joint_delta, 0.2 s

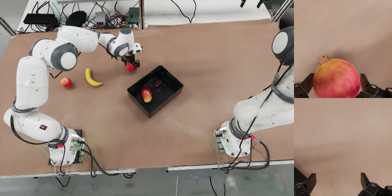R joints -7 6 0 -82 2 87 -2, 579 -588 472, -5 2 -100, -6 -100 -1, 84. L joints -24 44 -16 -93 16 136 -18, 541 112 26, 0 0 -100, -47 -88 0, 84. Camera -249 9 1076, 44 -1 -90, -4 -100 -1

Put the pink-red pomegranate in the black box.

R500500500500500500500499 L500502499504499495502499
